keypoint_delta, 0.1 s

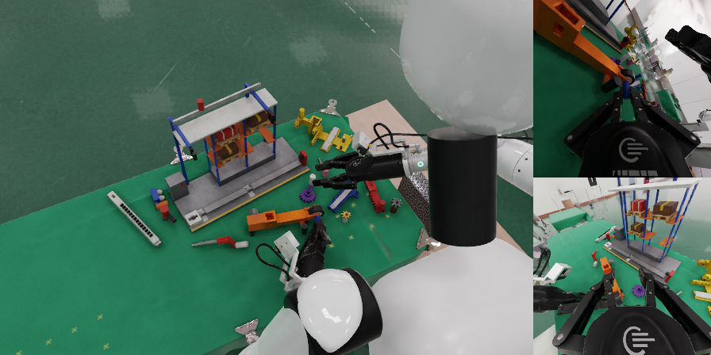R 135 1031 728, -89 43 14, 21 12 97, 52. L 143 1153 641, 23 31 92, 63 -77 10, 16. Camera 1196, 0 82 57, 100 0 0

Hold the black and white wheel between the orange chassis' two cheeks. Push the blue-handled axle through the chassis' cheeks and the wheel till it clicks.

R492502513503503481492495493 L500500500490512498510488502
